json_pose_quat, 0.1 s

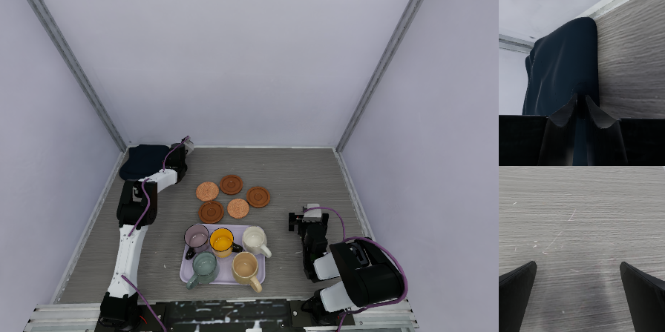R 323 -302 57, 96 -13 -23, -10 -98 14, 89. L 654 325 34, 81 45 -37, 1 -64 -77, 9. Camera -69 -41 864, 63 -4 -78, -3 -100 3
{"right": {"position": [0.323, -0.302, 0.057], "rotation": [0.088, 0.783, 0.002, 0.616], "gripper": 0.089}, "left": {"position": [0.654, 0.325, 0.034], "rotation": [0.381, -0.804, 0.192, -0.414], "gripper": 0.009}}

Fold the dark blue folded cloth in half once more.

{"left": {"position": [0.649, 0.307, 0.066], "rotation": [0.285, -0.844, 0.143, -0.432], "gripper": 0.000}}
